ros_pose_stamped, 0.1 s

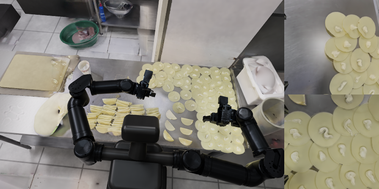R 282 -451 80, 10 -2 -99, -19 -98 0, 97. L 448 -12 103, 41 -11 -91, -25 -97 0, 98. Camera -118 -15 1148, 47 2 -88, 8 -100 2
right_pose: {position: {x: 0.2825, y: -0.4506, z: 0.0796}, orientation: {x: 0.994, y: -0.093, z: 0.053, w: 0.005}}
right_gripper: {position: 0.0974}
left_pose: {position: {x: 0.4481, y: -0.0119, z: 0.1034}, orientation: {x: 0.968, y: -0.124, z: 0.215, w: 0.028}}
left_gripper: {position: 0.0980}

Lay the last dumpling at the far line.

finished: true
